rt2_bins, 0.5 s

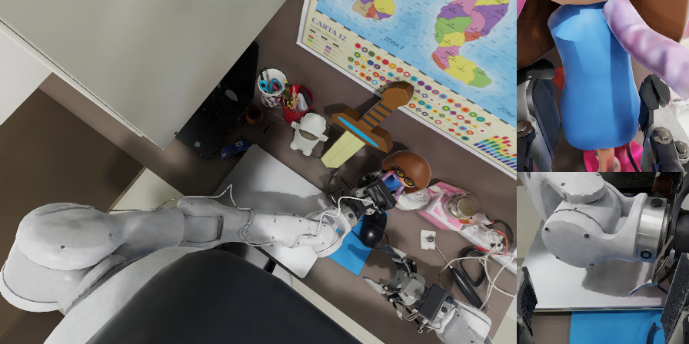R 304 -246 170, 3 100 3, 100 -3 0, 87. L 516 -188 132, 94 -33 2, -33 -94 -12, 52. Camera 202 30 856, 16 12 -98, 59 -81 0

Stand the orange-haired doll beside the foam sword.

0 128 128 128 128 128 128 72 128 127 120 128 128 128 231
